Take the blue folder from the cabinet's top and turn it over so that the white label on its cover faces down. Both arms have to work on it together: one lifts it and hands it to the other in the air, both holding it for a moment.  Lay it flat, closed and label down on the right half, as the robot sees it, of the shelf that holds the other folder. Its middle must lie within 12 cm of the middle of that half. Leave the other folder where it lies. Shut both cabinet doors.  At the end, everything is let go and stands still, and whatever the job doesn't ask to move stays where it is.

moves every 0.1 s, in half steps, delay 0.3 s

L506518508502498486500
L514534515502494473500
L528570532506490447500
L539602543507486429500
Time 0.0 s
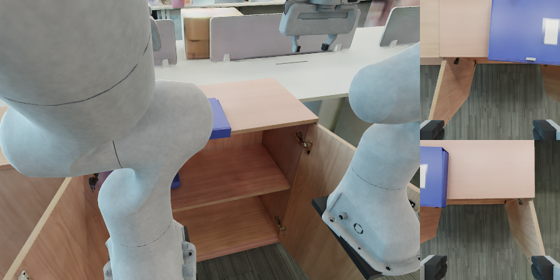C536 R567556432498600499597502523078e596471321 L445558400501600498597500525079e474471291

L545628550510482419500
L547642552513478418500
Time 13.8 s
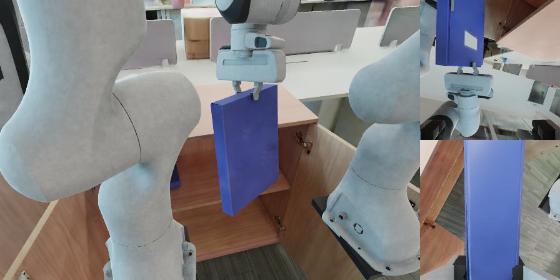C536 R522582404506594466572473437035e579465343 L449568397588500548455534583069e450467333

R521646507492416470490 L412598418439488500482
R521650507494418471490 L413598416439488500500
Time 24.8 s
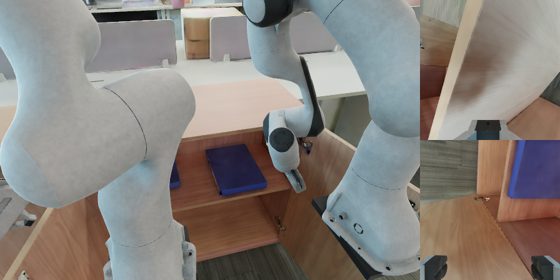C536 R572669430533584543467468589078e540517411 L381643356556574537438567459000e408500355

hold
hold
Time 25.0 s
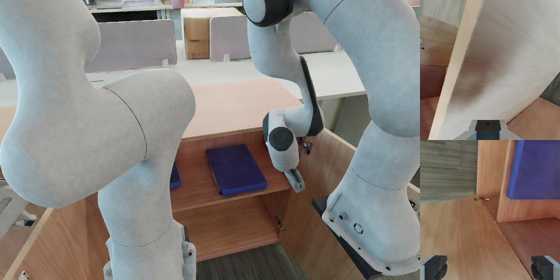C536 R572669430532584543467468589078e540517411 L381643356556574537438567459000e408500355

hold
R519476491490500497460
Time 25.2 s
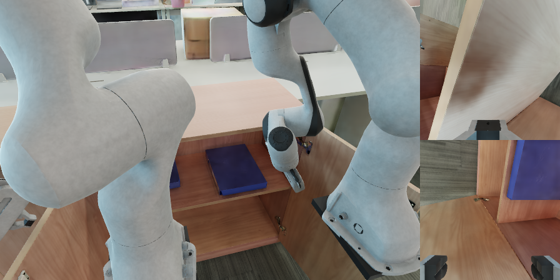C536 R572669430532585542467468589078e540517411 L381643356556574537438567459000e408500355

R538450485480502496460
R567410479465504498460
R589376477458506500460
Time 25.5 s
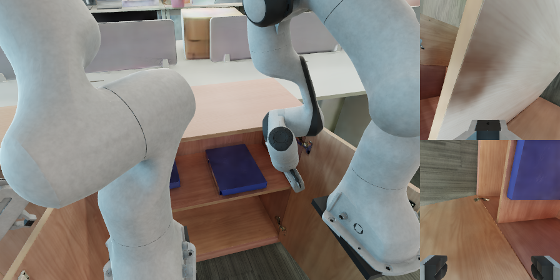C536 R572669430532585542467469589070e540516411 L381643356556574537438567459000e408500355

R603352479454504507482
R609344479456504514500
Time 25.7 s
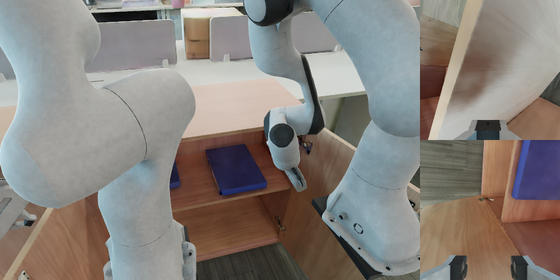C536 R574667429534587536467475591029e541515411 L381643356556574537438567459000e408500355

R615350479459500523500e666374491
R618358476464500529500e683384485
